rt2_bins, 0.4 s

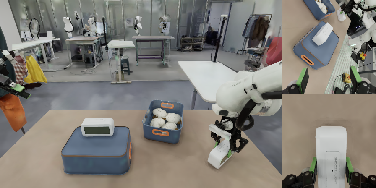R 413 -386 53, -11 13 -99, 80 60 -1, 48. L 459 415 305, -2 -86 -50, -65 -37 66, 75. Camera -89 -43 568, 90 1 -44, 1 -100 -1

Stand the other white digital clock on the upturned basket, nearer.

0 128 131 149 128 128 128 234 128 128 128 128 128 128 21
